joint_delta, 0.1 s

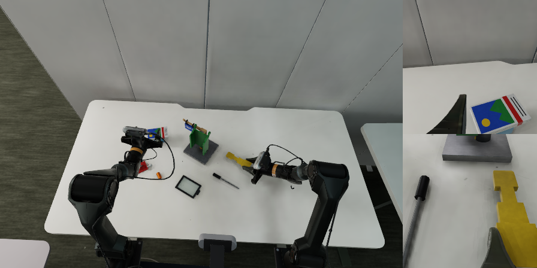R joints -5 128 -50 -77 -53 16, 389 -169 42, 40 75 -53, 88 -48 0, 36. L joints -2 102 -36 5 -43 -3, 449 279 191, 94 -8 -32, -9 -100 -2, 92. Camera -80 48 1042, 53 0 -85, 4 -100 3

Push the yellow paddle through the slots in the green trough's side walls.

R499501499498493503464 L500500500500500500501
